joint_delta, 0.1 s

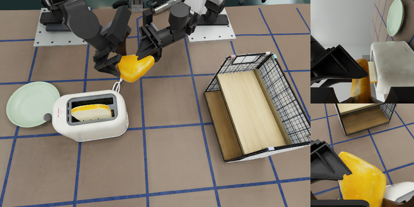R joints 29 131 140 -65 -30 -36, 430 -64 225, 17 67 -72, 96 -27 -2, 65. L joints -40 111 61 47 23 91, 418 -7 227, 46 -89 -4, -2 3 -100, 27. Camera 778 -5 702, -41 8 -91, 6 100 6

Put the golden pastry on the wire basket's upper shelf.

R500499500500496503498 L500500500500500500505
